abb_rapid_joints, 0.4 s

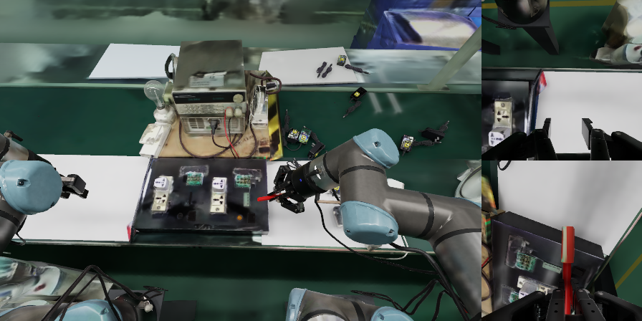R joints 79 -115 137 -109 -60 -120, 315 -91 168, 4 50 -86, -94 -27 -20, 11. L joints 95 -117 127 -104 -94 5, 295 445 212, 5 -7 -100, -1 100 -7, 46. Camera 73 -3 755, 53 1 -85, 2 -100 0
T_ROB_R: MoveAbsJ [79.3,-114.7,137.1,-109.0,-59.9,-120.3], vmax, fine, tool0;
T_ROB_R: g_MoveTo 10.7;
T_ROB_L: MoveAbsJ [95.4,-116.6,127.4,-103.5,-94.2,4.6], vmax, fine, tool0;
T_ROB_L: g_MoveTo 45.5;

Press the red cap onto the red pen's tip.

T_ROB_R: MoveAbsJ [84.8,-113.3,138.9,-119.5,-77.3,-76.2], vmax, fine, tool0;
T_ROB_R: g_MoveTo 0.0;
T_ROB_L: MoveAbsJ [99.8,-112.8,125.3,-102.5,-89.9,10.0], vmax, fine, tool0;
T_ROB_L: g_MoveTo 44.6;
